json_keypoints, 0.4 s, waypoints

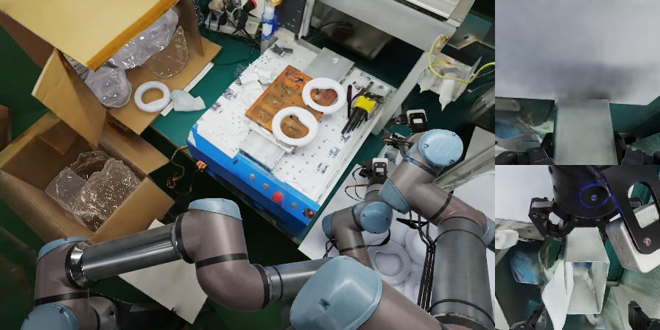R 719 -436 181, 50 -12 -86, 24 97 0, 88. L 705 -430 47, 80 -21 -56, 26 97 0, 64. Camera 186 -100 994, 39 11 -91, 28 -96 0
{"right": {"points": [659.2, -420.9, 284.3, 705.8, -487.8, 181.1, 731.8, -383.4, 181.3]}, "left": {"points": [609.0, -404.1, 114.1, 715.9, -389.0, 47.1, 694.4, -470.0, 47.0]}}

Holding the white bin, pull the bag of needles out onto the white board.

{"right": {"points": [677.6, -425.5, 250.0, 725.3, -491.5, 146.8, 749.6, -386.7, 147.0]}, "left": {"points": [608.9, -404.1, 114.1, 710.8, -408.5, 47.2, 699.6, -450.7, 47.1]}}
